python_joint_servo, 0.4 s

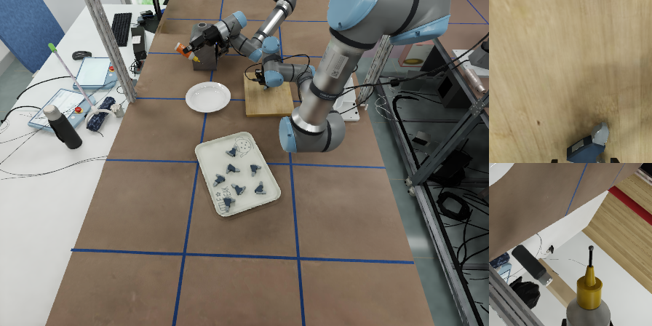R joints 35 -45 66 -3 71 -104, 675 -16 268, 77 61 -16, -33 61 72, 37. L joints -17 -135 -85 -119 -107 -169, 287 -94 51, -5 -40 -91, 99 -11 0, 54. Camera 393 1134 1015, 1 -59 -81, -100 -2 0
right.servo_j([0.610, -0.787, 1.160, -0.045, 1.235, -1.820])
right.gripper.move(0.037)
left.servo_j([-0.303, -2.354, -1.480, -2.076, -1.875, -2.954])
left.gripper.move(0.054)

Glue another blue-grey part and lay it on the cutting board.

right.gripper.move(0.000)
left.servo_j([-0.455, -2.319, -1.587, -1.801, -2.167, -2.298])
left.gripper.move(0.053)
